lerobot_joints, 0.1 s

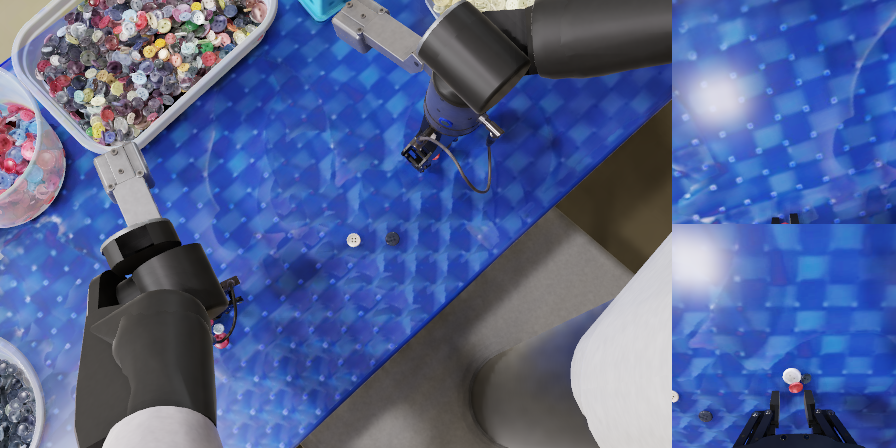R joints 6 14 -45 -71 83 41 -58, 264 -95 29, 0 0 -100, -9 -100 0, 23. L joints -27 27 72 -59 -73 48 21, 322 204 9, 0 1 -100, -34 -94 -1, 9. Camera 140 196 953, 15 -17 -97, -73 -68 0
{"right_j1.pos": 6.4, "right_j2.pos": 14.2, "right_j3.pos": -44.8, "right_j4.pos": -71.4, "right_j5.pos": 82.8, "right_j6.pos": 41.3, "right_j7.pos": -57.9, "right_grip.pos": 32, "left_j1.pos": -27.2, "left_j2.pos": 26.9, "left_j3.pos": 71.8, "left_j4.pos": -58.7, "left_j5.pos": -72.7, "left_j6.pos": 47.9, "left_j7.pos": 20.9, "left_grip.pos": 13}

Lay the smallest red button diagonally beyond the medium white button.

{"right_j1.pos": 6.3, "right_j2.pos": 14.7, "right_j3.pos": -44.8, "right_j4.pos": -71.5, "right_j5.pos": 82.8, "right_j6.pos": 41.4, "right_j7.pos": -57.5, "right_grip.pos": 32, "left_j1.pos": -26.7, "left_j2.pos": 28.0, "left_j3.pos": 70.9, "left_j4.pos": -61.2, "left_j5.pos": -74.0, "left_j6.pos": 48.8, "left_j7.pos": 22.9, "left_grip.pos": 3}
